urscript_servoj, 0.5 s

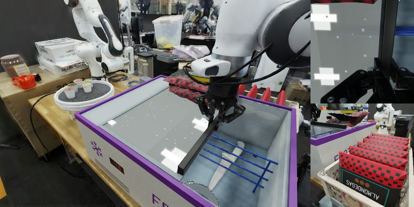R joints 33 -1 -2 -133 1 133 -74, 436 258 259, 0 1 -100, -97 -23 0, 18. Camera 258 629 553, 68 -53 -50, -62 -78 -1
servoj([0.5704, -0.0212, -0.0373, -2.3286, 0.0099, 2.3220, -1.2991])
rq_move(204)

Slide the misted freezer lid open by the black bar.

servoj([0.5260, 0.2655, -0.0480, -1.9461, 0.0204, 2.2197, -1.3541])
rq_move(255)
